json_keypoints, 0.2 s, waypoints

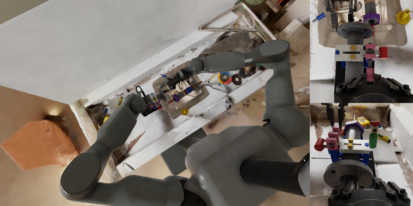R 470 6 113, 5 77 -63, 100 -4 3, 34. L 401 135 164, -3 -28 -96, -100 4 2, 16. Camera 264 182 1069, 16 -9 -98, -52 -85 0
{"right": {"points": [463.5, -86.8, 189.0, 442.5, 7.0, 112.2, 496.6, 4.9, 113.9]}, "left": {"points": [403.9, 169.4, 278.6, 382.6, 136.2, 163.9, 418.5, 134.7, 163.3]}}

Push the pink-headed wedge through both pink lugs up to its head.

{"right": {"points": [463.5, -86.7, 189.2, 459.5, 6.3, 112.8, 479.5, 5.5, 113.4]}, "left": {"points": [403.1, 158.2, 279.3, 389.9, 123.7, 164.6, 409.9, 122.6, 164.4]}}
